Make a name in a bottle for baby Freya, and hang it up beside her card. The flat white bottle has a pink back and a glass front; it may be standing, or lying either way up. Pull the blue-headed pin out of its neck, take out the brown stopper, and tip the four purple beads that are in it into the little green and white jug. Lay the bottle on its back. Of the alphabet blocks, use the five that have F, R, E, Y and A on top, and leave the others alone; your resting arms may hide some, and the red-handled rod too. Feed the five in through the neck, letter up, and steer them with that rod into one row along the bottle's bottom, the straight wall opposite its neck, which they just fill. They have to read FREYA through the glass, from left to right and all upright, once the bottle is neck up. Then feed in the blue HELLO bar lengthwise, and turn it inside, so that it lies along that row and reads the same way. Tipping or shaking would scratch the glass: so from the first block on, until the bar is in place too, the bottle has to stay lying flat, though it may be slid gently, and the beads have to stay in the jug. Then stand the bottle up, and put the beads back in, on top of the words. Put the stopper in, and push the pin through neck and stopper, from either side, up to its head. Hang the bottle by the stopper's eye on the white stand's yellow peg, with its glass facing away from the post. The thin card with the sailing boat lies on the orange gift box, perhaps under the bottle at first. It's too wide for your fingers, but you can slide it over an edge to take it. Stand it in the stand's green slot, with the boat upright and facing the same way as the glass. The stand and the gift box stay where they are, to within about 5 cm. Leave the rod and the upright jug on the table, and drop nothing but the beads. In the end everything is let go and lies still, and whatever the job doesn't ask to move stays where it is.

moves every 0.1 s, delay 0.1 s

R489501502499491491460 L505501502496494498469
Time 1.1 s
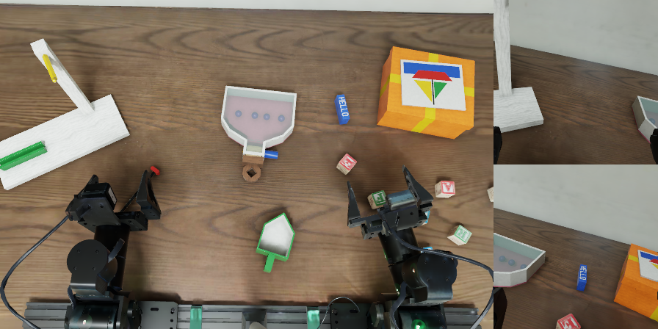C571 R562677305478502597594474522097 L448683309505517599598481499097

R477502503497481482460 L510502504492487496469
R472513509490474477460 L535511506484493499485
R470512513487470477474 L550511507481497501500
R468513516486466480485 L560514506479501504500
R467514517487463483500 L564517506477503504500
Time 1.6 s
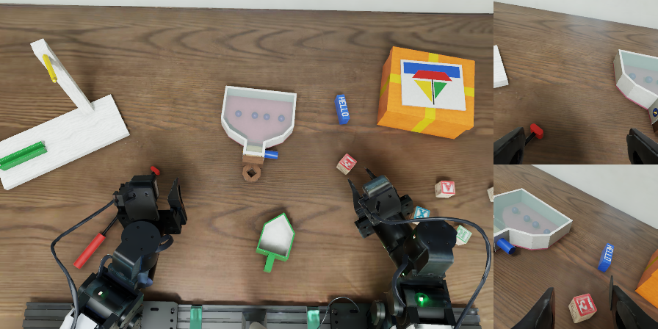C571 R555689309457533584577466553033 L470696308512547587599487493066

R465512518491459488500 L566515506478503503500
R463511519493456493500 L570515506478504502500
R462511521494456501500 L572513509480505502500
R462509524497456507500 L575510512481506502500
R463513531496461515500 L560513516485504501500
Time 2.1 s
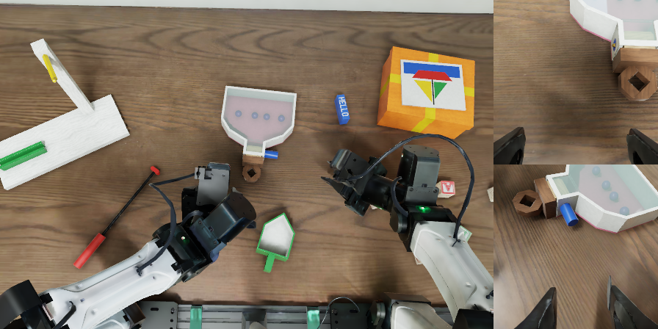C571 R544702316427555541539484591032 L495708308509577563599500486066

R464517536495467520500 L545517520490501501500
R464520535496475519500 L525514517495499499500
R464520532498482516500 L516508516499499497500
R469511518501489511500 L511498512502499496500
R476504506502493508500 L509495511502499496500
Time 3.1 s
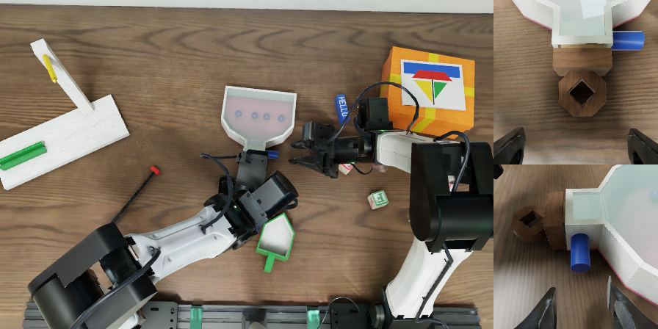C571 R530715330410544509508496600032 L507714313509582556599499485066

R495498500498499504500 L502498504
R496498500498499503500 L501499502
R497498501
R498497503
R499497503
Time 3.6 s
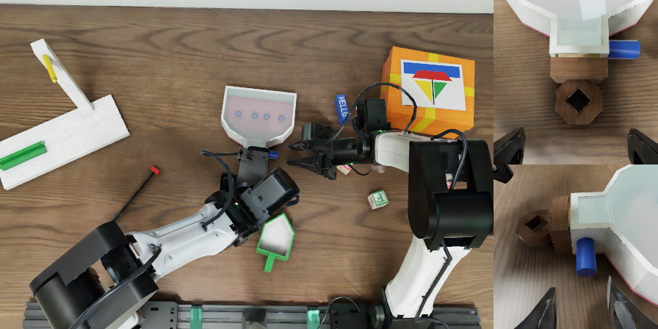C571 R529715329409541507508499600032 L507713314510582557599499485066

R500498503
hold
hold
hold
hold
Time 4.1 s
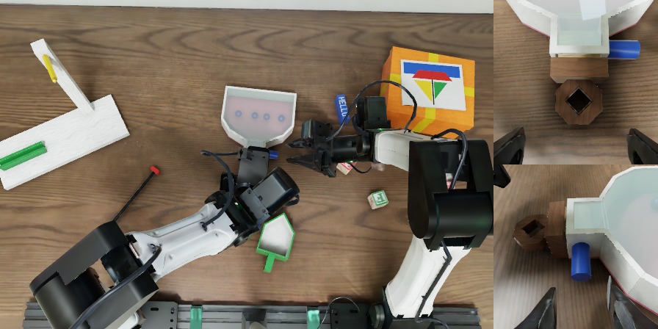C571 R529715330409540508507498600032 L507713314509582557599499485066

R498502500 L501502502501501500500
R496503500 L503504505
R489507500 L503510511
R484510501 L503515515
R481514498 L502517517
R481517495495502499500 L502518516
R487517494494503498500 L502514512500501500500
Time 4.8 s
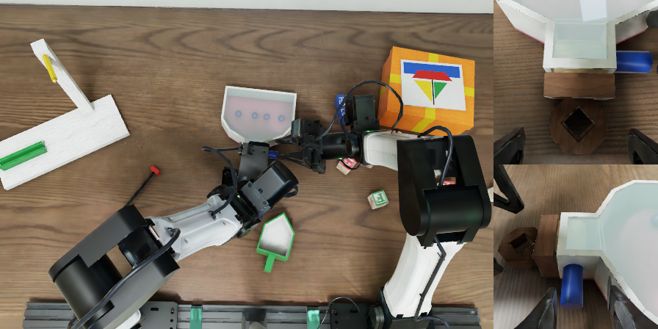C571 R521716333408538508505492600032 L508719320509582557599498487066

R493516492493503497500 L502509508
R499513494494503497500 L502504504
R502511495496503497500 L503500503
R503510496497502497500 L503499502
R503509495498502497500 L502499502
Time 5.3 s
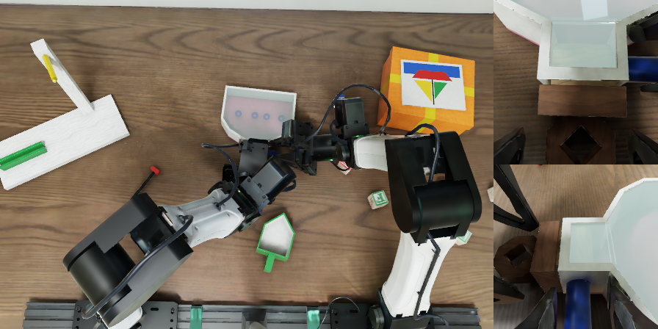C571 R519718332408538507506497600032 L508722322509582557599498487066

R503509496499502497500 L502499501
R503508496499502497500 L502500501
R502506496499501498468 L501500500500501500460
R501504497499501499468 L501500500500501500460
R500502499500500499485 L500500500500500500460
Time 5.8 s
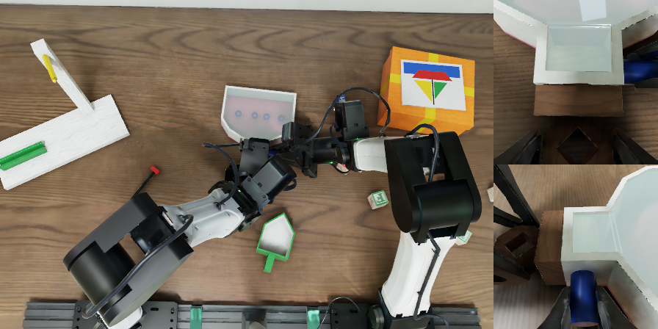C571 R519719331409540508508497600016 L509722322510582557599498486040

R500501498499500499485 L500500500500500500461
R500501499500500499485 L500500500500500500460
L500500500500500500461
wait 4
R502501499
R504501499
R509500499
R515500499
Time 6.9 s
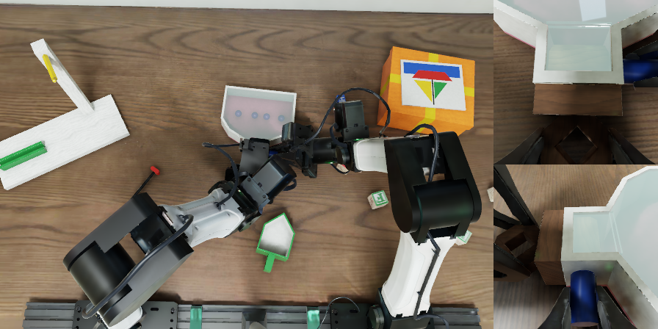C571 R519719331409540508507497600016 L509722322510582557599498486040

R520500497500500499490
R523499497500500499490
R523498497501500497490
R521497497502499495490
R520495498502499492490
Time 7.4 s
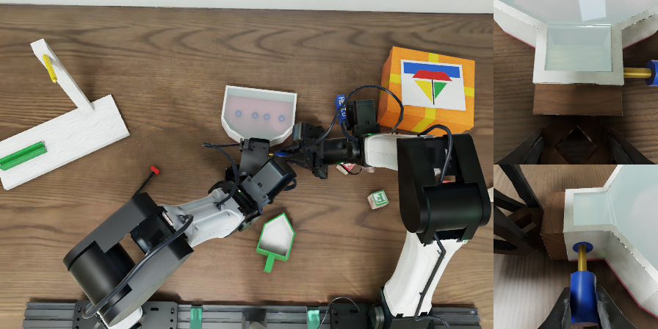C571 R527719330410544507508500600016 L509722322510582557599498486040

R520493499503499490490
R520490500504499489490
R519488500504498490490
R515488502504498492490
R511484510508498495490
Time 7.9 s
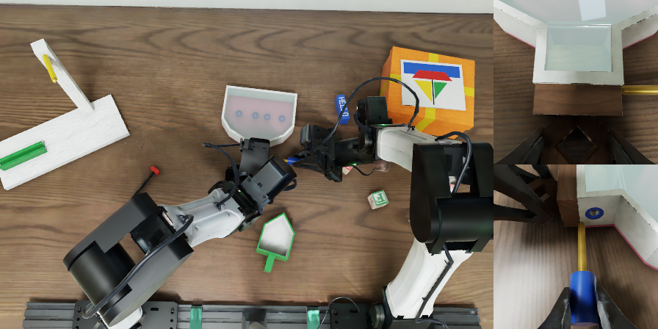C571 R533719324418557502507507599016 L509722322510582557599498486040

R506479517510499499490
R504477519511500502490
R503478519510501503490
R502479518509501503490
R502479517508501503490
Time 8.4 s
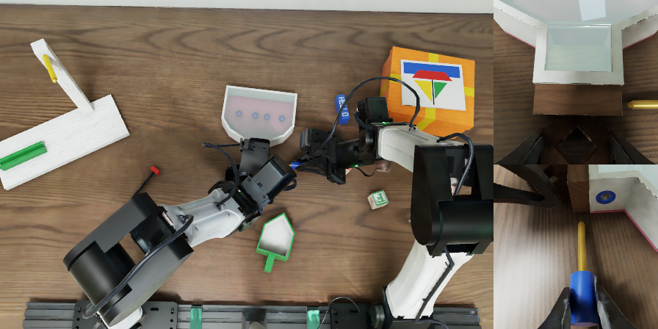C571 R534719324420560501506505600016 L509722322510582557599498486040

R502479517508501504490
R502481515507501504490
R500487509505500504490
R498493503502500503490
R498497501
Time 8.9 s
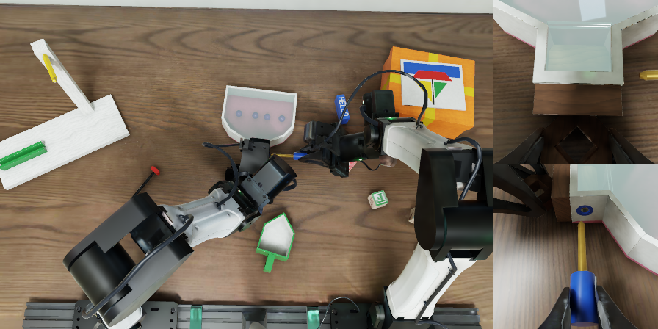C571 R535715328419558506507499600016 L509722322510582557599498486040

R499498501
hold
hold
hold
hold
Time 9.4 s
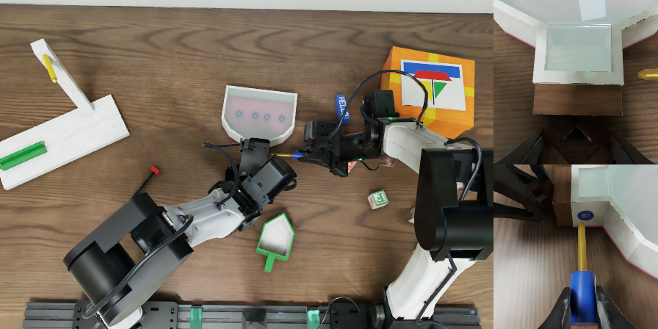C571 R535714328418557506506499600016 L509722322510582557599498486040

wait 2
L500500499
L500500497
L499500496
L499500495
L499500495
L499500495
L499500495
L499500495
L499500496
L498500496
L498500497
L498500497
L498500496
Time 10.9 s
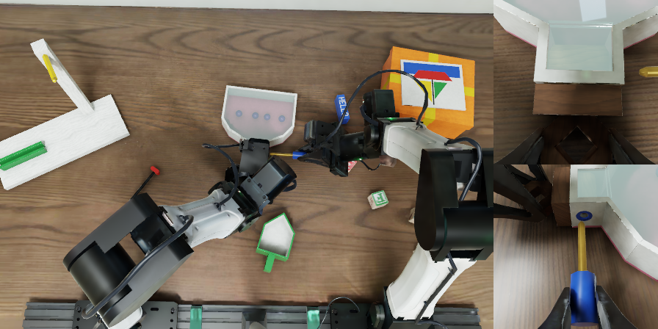C571 R535714328418557506507499600016 L508722322510582557599498486040

L499500495
L499500493
L499500492
L499500489
L499499487
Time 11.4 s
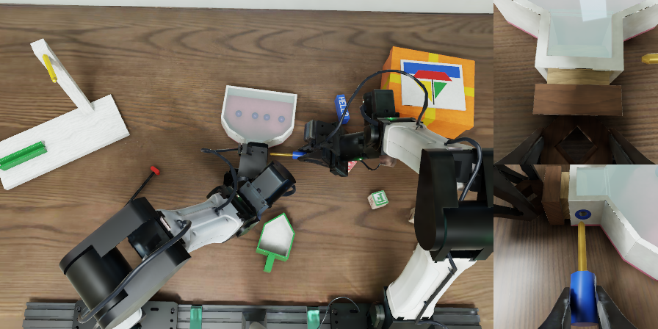C571 R535714328418557506507499600016 L508722319510581557599498486040

L500499487
L500499488
L501498492
L501498495
L501498498
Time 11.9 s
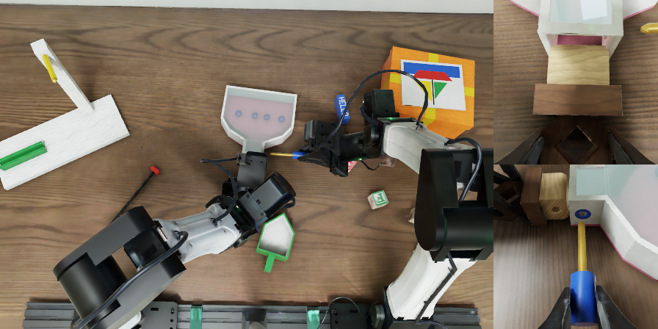C571 R535714328418557506507499600016 L507722315509582557599498487040

L501497499
L501497499
L501497499
L502498500
L502498501
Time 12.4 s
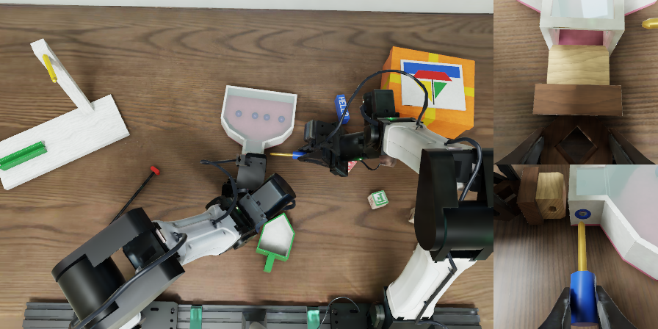C571 R535714328418557506507499600016 L507722314509582557599498487040

L502498501
L502498501
L502498501
L502498501
L501498501
L501499501
L501499501
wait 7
R496491498497500502490 L504491499499500499490
R492482496494501503490 L508482497498500497490
R492465488495505504490 L512471488494499493490
R491453479496509505490 L517465480489499487490
R490475458499510507490 L509464474480492484490
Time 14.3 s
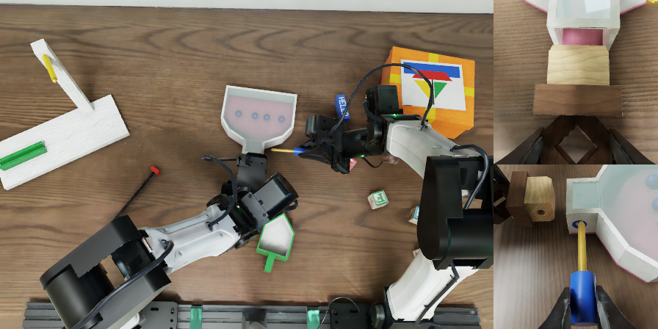C571 R535704328418556511512498599015 L506715310508585551599498486040

R488506441501509508490 L502465472472487482490
R490548435492507507490 L500469472467481479490
R494570438484505505490 L499473474465478478490
R497558459483503503490 L500479473465476477490
R496542472485500502490 L500481472464476476490
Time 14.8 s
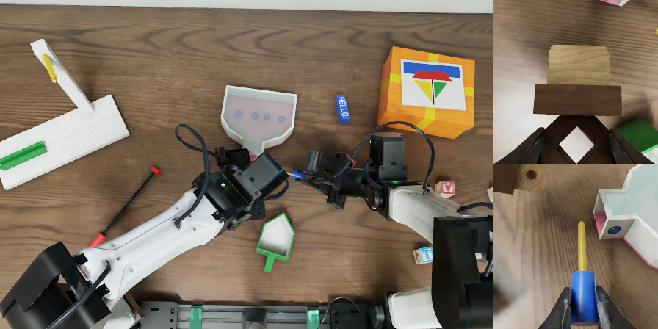C571 R533714312417550524523492597016 L501703298514598517598483512040

R495526486491499502490 L497486469464474476490
R495523489494498502490 L495490466463473477490
R495521487493498501490 L497491467464473476490
R495518486494498501490 L496493467464473476490
R495514486494498501490 L495495467464473476490
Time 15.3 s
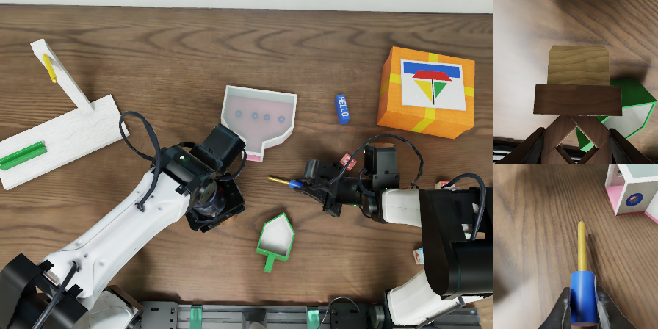C571 R533719313416549525524492597016 L496698289537592486581475553040

R496514484493498501490 L495494468465472475490
R496513483492498501490 L495495471468472473490
R496513483493498501490 L495495473470472473490
R496513483493498501490 L492502476473473475490
R496513483493498501490 L489508479475473478490
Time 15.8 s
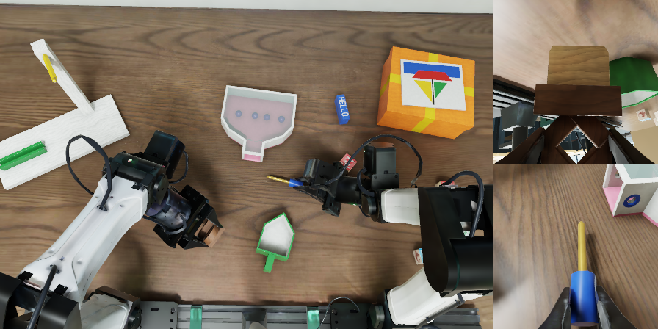C571 R533720312416549524524493597016 L489699280565572476550483585040

R497509486494498501490 L492514481478479484490
R498504492497499501490 L498516484483486489490
R498501496498499501530 L503514490488492491490
R499502496498499501530 L504514493491495493490
R500501498499500500521 L504512495493496494490
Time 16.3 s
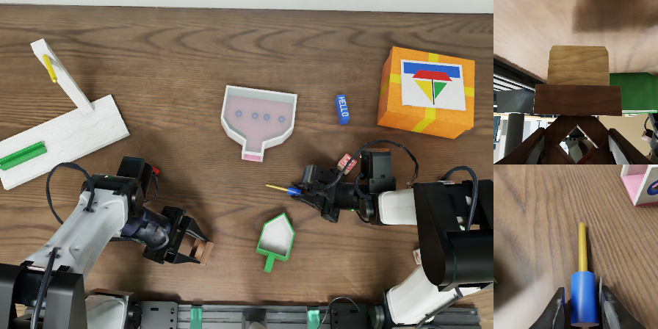C571 R532722309415549520522497597044 L485706276575562476533495594040

L504512495493496494490
L504509494494496494490
L504507493494496494490
R503490504502500500500 L503503493494496495490
R505480508505499500500 L503502493494496495490
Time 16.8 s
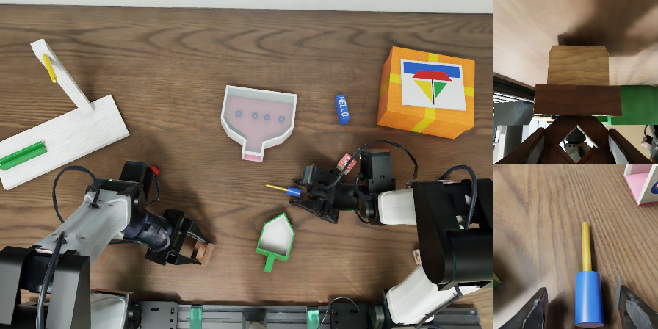C571 R532723308415550519522500598044 L485710275575562477533495594040

R511468511504502498500 L503501494494496495490
R516459517504506496500 L503500495494496495490
R515457522498512493540 L504499496494496495490
R513461524490517489540 L504500496494496495490
R504466528482522485524 L504500496494496495490
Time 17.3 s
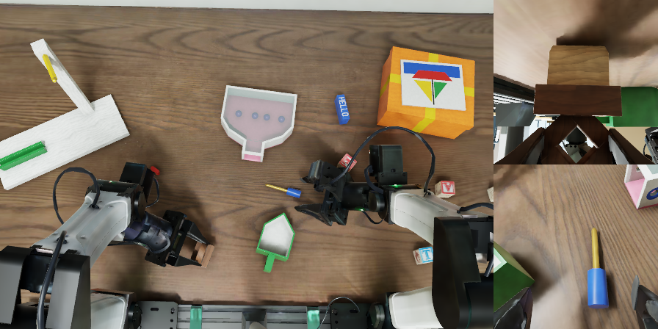C571 R535711306419556518529513595083 L486710275576561477533495594040

R496468532478525483505 L503499496495497495490
R490477533475529480500 L502499498497498497490
R491484533473533478500 L502499499
R491488534475537476500 L501499499499500499536
R492490535478540475500 L500500500499500500536
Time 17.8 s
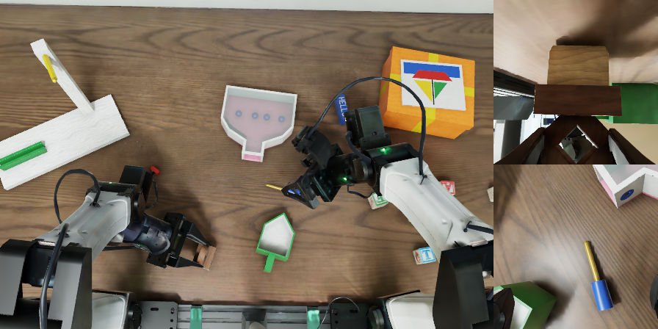C571 R528702313439579510558536573088 L486710274579557476530498595045

R491489536484543474500 L500500500499500500529
R491489538489544474500 L499501500
R490491539495546473500
R489492540499547473500
R484495538504545476500 L491497500504505503500
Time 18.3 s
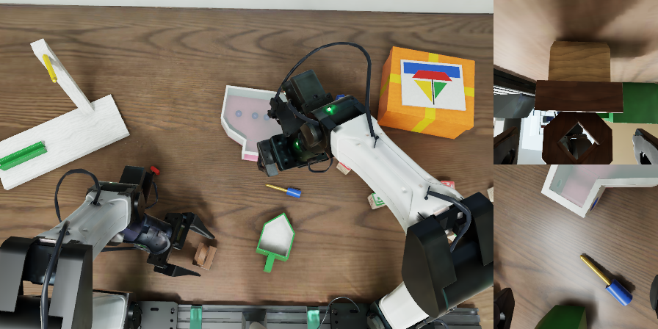C571 R519699320473596509593523530088 L486710274579556476530499595074

R479496539509542479500 L483494500507510505500
R477505534510533484500 L472486509510511504500
R476512530510525488500 L464481518513510503500
R491520521508517491500 L460484522523513502475
R502524515506511493500 L460488522532518503475
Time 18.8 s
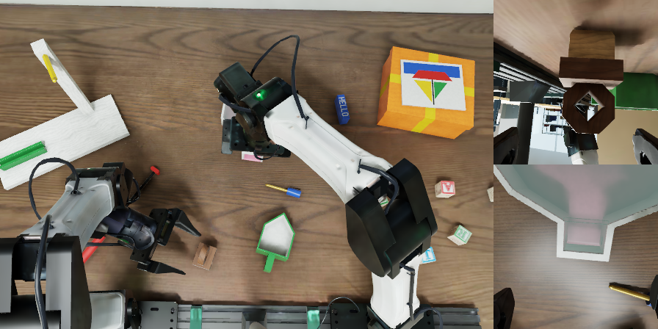C571 R507705327497599515600504497088 L477703276578558475532497595063

R508514513506506495500 L463499514539523504487
R509508510505504495500 L465506507542527505500
R508504510504503496500 L466508504543529507500
R507503510504502496500 L465509504543531509500
R506503510504501496500 L464508502541533512500
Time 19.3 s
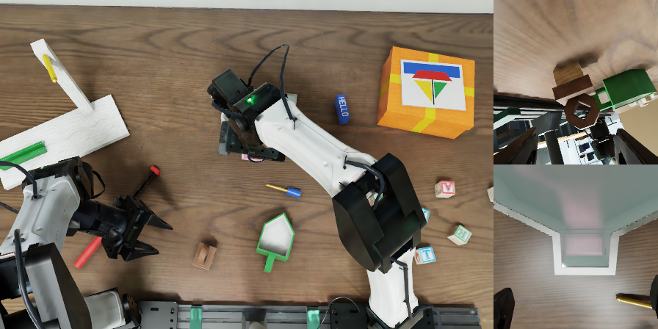C571 R508707328499599517600503492088 L464703281572568489552457574050

R506503510504501496500 L463508501540534514500
R505502508503501497500 L462507499538535516500
R503500506503501498500 L462507497536536518500
R501499504 L461506495533538520500
R500499502 L460505493531539522500
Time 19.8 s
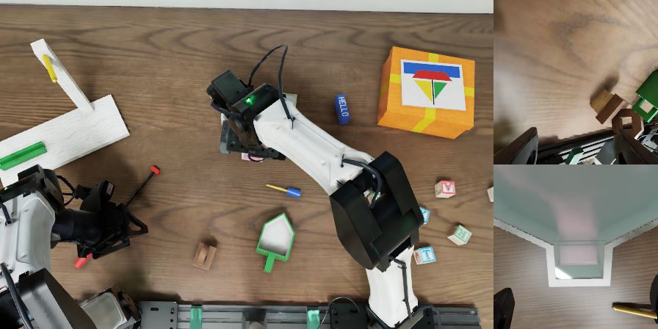C571 R509708330502598520600499492088 L450705282559581501578443526050

L458504491528540524500
L458503489526541526500
L458503486523543527500
L458502484519543528500
L459500484516540528500
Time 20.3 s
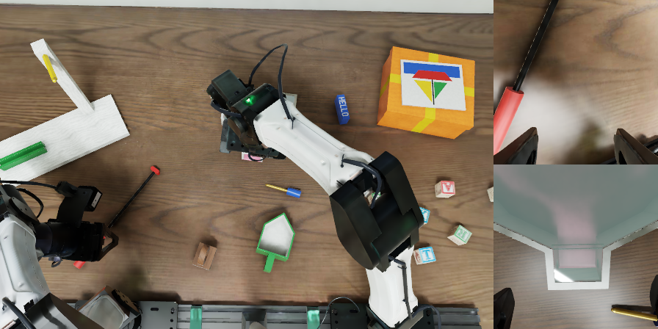C571 R509708330503598520600499491088 L434706280538592511590466474050

L460498484513536528500
L468503487510528524500
L476508490507521519500
L490516493502515510500
L499521495499510504500
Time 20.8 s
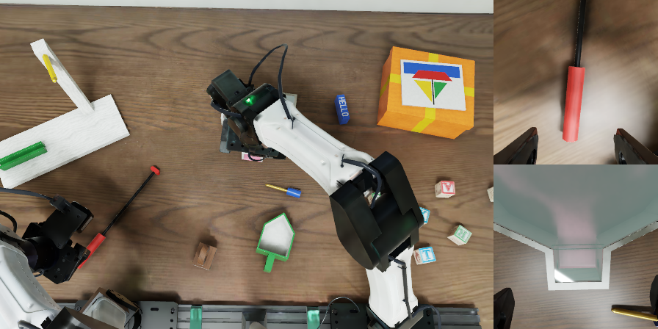C571 R509708330503598521600499491088 L422708277518597518583495445050

L502516496497506502500
L502509497497504501500
L499503498498503502500
L498502499499503503500
L498502499499503503500
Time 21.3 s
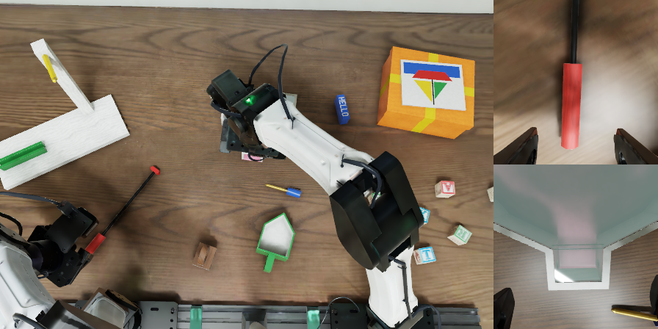C571 R509708330503598521600499491088 L423711276519597517582494443050

L498502499499503503500
L499502499499503502500
hold
hold
hold
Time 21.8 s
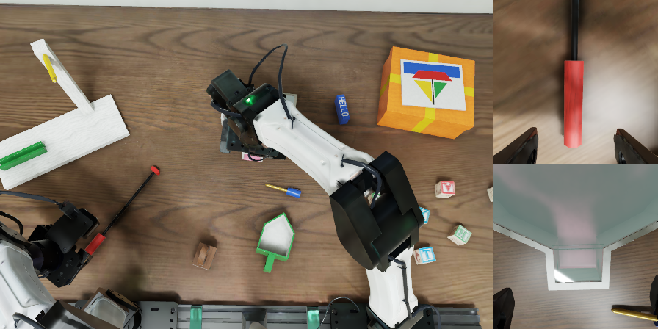C571 R509708330503598521600499491088 L422712275517597515581495441050

hold
hold
R502505500 L500503503500499500500
R505510501499501500500 L500507505500497500500
R505518500 L502516506
R503524501 L504523505499497498500
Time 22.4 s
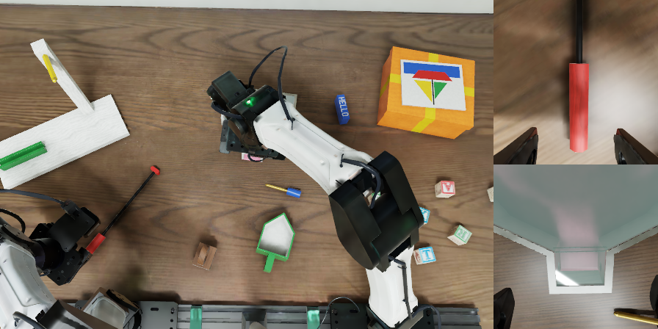C571 R509710331502598522600500491088 L421714278515597517580498440050

R502528503 L507527504498499497500
R503531502497500498500 L509527503497500496500
R503524503 L507520501498499497500
R503517502 L504513500498498498500
R504510502 L502506500
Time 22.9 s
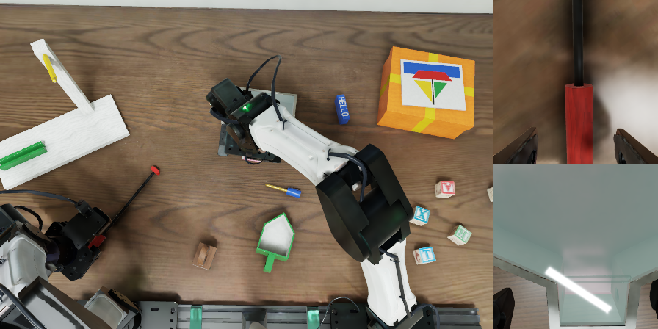C571 R508718332502598521600500491088 L423724279517597515579496438050

R504507502 L501503500
R504505502 L501501499
R504505502
R504505501
R504505502
